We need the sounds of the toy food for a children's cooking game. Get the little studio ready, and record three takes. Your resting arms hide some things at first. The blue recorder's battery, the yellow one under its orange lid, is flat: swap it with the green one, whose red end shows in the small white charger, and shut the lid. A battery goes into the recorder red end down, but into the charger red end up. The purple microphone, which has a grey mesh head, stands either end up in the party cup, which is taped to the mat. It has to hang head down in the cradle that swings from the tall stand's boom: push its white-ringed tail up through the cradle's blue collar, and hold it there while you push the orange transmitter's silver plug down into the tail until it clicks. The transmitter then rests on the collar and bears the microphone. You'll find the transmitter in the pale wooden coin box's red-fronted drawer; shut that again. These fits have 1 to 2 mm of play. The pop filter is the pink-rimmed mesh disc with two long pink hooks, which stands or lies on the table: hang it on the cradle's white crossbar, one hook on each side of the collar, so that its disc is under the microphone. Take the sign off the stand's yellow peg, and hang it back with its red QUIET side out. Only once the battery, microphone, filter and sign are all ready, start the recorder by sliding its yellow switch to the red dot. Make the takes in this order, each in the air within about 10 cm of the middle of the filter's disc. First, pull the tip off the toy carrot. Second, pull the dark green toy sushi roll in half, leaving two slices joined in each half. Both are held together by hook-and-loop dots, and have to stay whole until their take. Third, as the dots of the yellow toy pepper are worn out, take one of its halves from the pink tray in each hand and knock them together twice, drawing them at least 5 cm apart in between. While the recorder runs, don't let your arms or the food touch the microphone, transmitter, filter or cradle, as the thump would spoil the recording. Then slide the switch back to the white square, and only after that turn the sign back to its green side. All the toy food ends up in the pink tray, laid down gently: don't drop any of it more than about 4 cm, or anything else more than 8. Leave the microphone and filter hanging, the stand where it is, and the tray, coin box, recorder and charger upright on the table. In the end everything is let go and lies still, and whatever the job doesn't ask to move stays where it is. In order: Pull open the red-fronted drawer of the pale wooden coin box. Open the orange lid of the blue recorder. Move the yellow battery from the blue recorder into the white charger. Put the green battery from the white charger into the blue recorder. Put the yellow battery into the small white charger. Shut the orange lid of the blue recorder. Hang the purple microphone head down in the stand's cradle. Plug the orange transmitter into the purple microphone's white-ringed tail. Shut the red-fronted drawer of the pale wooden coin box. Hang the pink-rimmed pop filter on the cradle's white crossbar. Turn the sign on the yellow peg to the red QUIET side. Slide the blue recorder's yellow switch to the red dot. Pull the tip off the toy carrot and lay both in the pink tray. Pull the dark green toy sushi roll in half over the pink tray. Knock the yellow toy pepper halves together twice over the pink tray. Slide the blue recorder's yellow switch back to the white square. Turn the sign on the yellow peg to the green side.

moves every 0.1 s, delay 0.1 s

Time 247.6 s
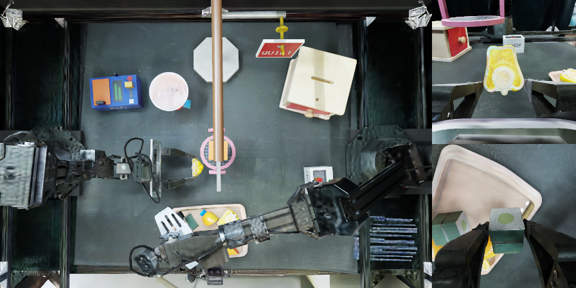C587 R478704202494600497445499583037 L486697244599514499502499600048

R499493500 L501499502
R499494500
R499496500
hold
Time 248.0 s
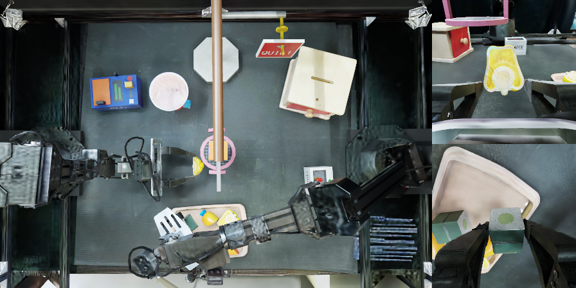C587 R477702202493600497445499583037 L486697244599512499501499600048

hold
hold
hold
hold
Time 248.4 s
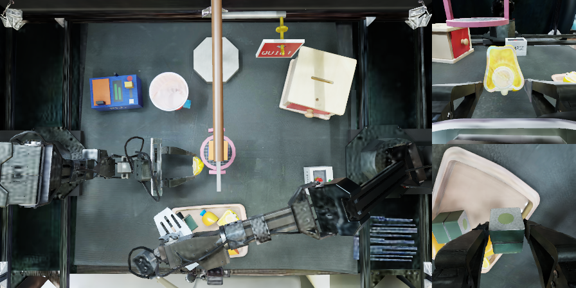C587 R477702202493600497445499583037 L486697245599512500501499600048

R502511500
R503521499500500499490
R504525500
R503523500
R502521500
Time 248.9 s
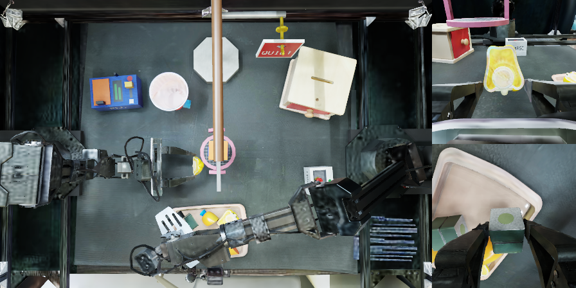C587 R477706202492600496445499583037 L486696245599512500501499600048

R501520499501500499490
R502518500
R504517500
R505516501
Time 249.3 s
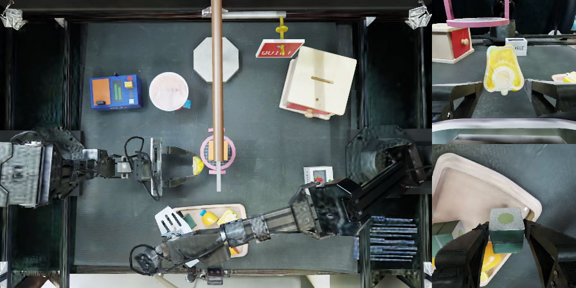C587 R476707201490599496445498583037 L486696245599512500500499600048

R505515501
R505516501501500497514
R505516501501500497510
R505513500501500497509
R503509500
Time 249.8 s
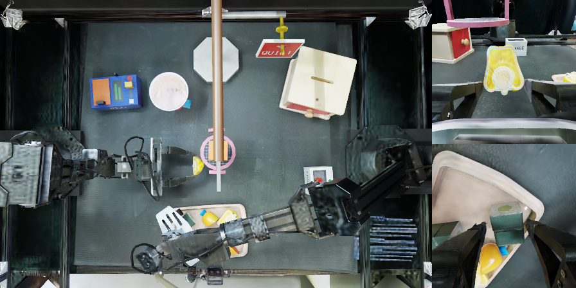C587 R476709202491600496445498583046 L486696245599512500500499600048

R502505500
hold
R497478500499500502500
R495455499498500504500
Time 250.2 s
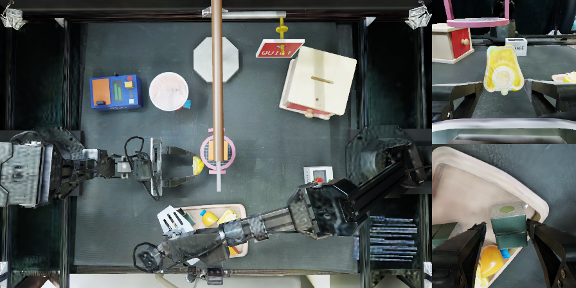C587 R477711202493600497445498583046 L486696245599512500500499600048

R508446500499499503513
R521443502500497501513
R533460504501497500508
R539478504501497499500
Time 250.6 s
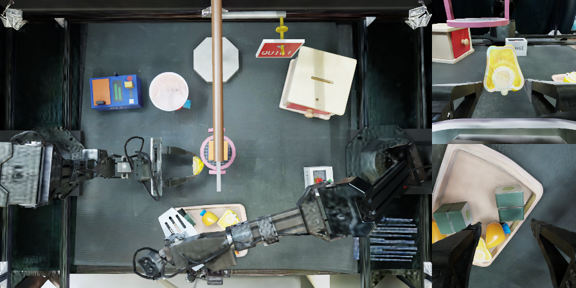C587 R482699202494600497443499582058 L486696245599512500500499600048

R541488504501497500500
R541492505501496500500
R539493505500497501500
R534493504500497501500
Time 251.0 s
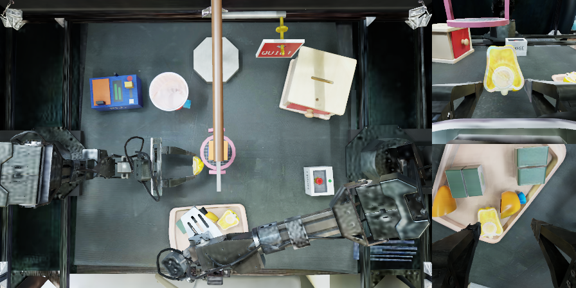C587 R497697204496600499441499580059 L486696245599512500500499600048

R527493503
R519499501500498500500
R514505501
R510507501501498500500
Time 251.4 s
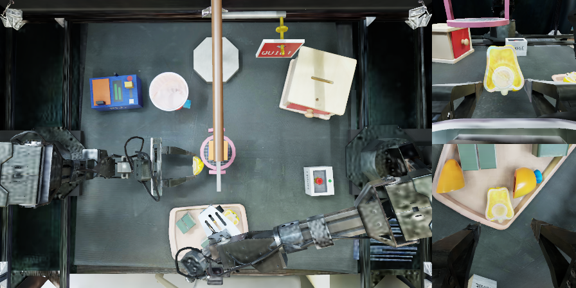C587 R506698205497600500439499579059 L486696245599512500500499600048

R507504501
R505502501
R504501500500499500500
R504501501
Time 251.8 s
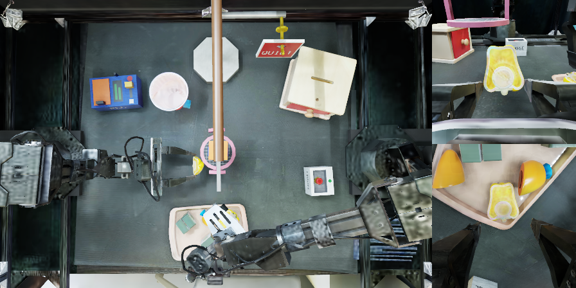C587 R508701205498600501438498579059 L486696245599512500500499600048

R505502501
R505502500
R503499500
R501496500
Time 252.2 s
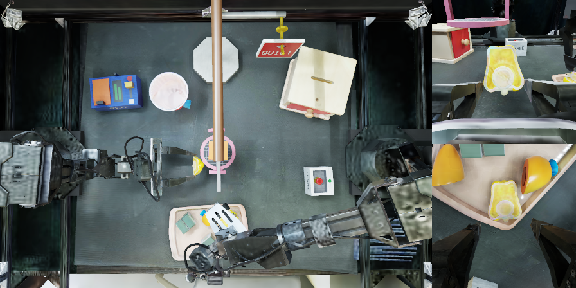C587 R510703206499600501438499578059 L486696245599512500500499600048

R500495500
R500495500
R500495500
R500496500
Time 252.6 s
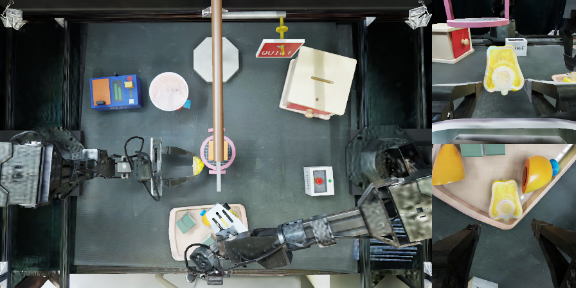C587 R510703206498600501438499578059 L486696245599512500500499600048

hold
hold
hold
hold
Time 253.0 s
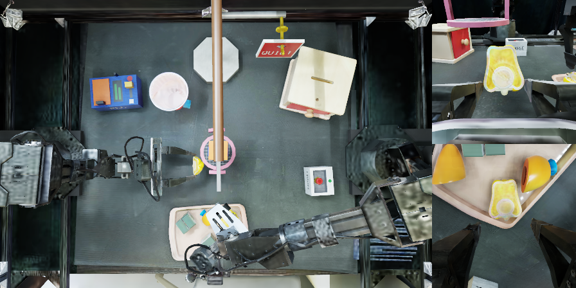C587 R510702206498600500438498578059 L486696245599512500500499600048

hold
R503510501500499499500
R505520501501498498500
R504523501
R503525500
R501523500500500498500
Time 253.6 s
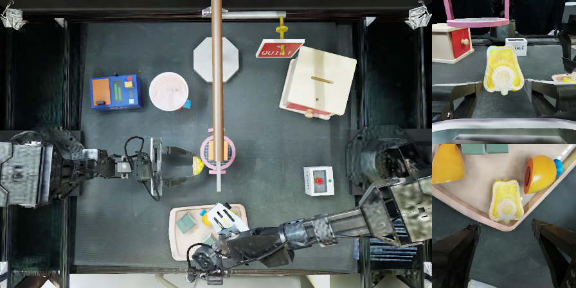C587 R511705206497600501436498577059 L486696245599512500500499600048

R499521499500500499500
R499516500
R501513500
R502511501
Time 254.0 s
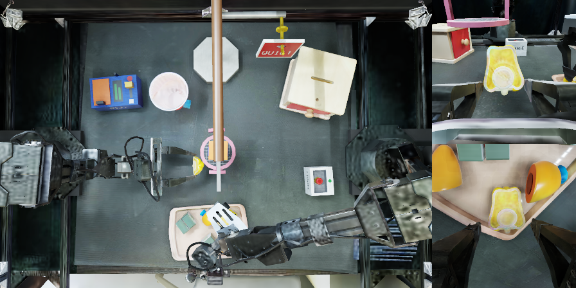C587 R510709205496600500436498577059 L486696245599512500500499600048

R502510501
R502510501
R502510501
R502507501500500498460
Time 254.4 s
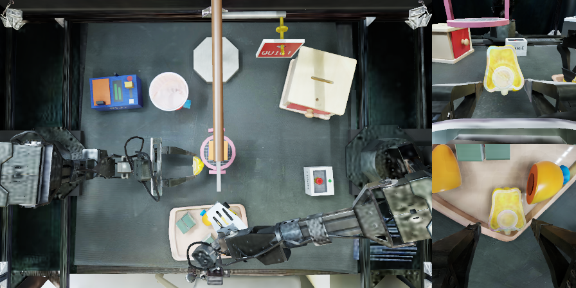C587 R510710205497600500436498577059 L486696245599512500500499600048

R501503500500500499460
R500502501500501500460
R500501501500501500460
R500501501500501500460
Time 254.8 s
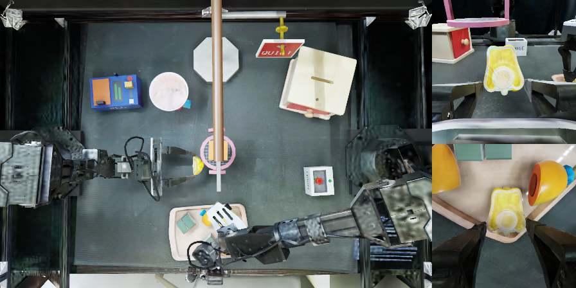C587 R510711205498600500436498577046 L486696245599512500500499600048

R500501501500500500460
R497480499499500502490
R493459498498501504490
R495457499497500511490
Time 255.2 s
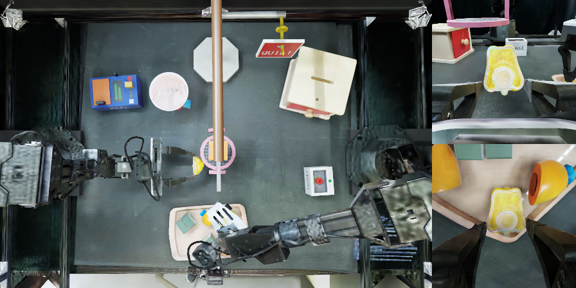C587 R511710205499600501436499577046 L486696245599512500500499600048

R496461499496499519490
R498471502495500523490
R499475502495499525490
R500479505494499525490
